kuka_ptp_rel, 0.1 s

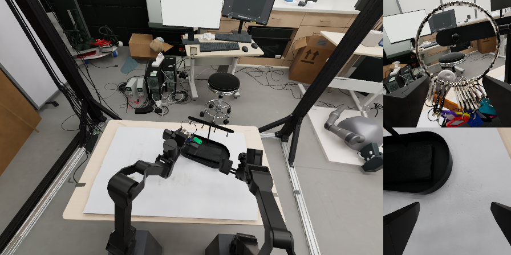R joints -7 69 45 -33 -10 15, 305 -224 118, 56 11 -82, -23 -93 -28, 85. L joints -24 113 51 60 -4 12, 491 12 159, 94 -35 -3, -35 -91 -22, 61. Camera -66 -14 833, 66 0 -75, 4 -100 3

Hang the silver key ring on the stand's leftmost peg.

R: GRIP(85.7)
L: PTP_REL {A1 0.16, A2 1.37, A3 1.87, A4 -0.47, A5 0.14, A6 0.00}
L: GRIP(20.5)
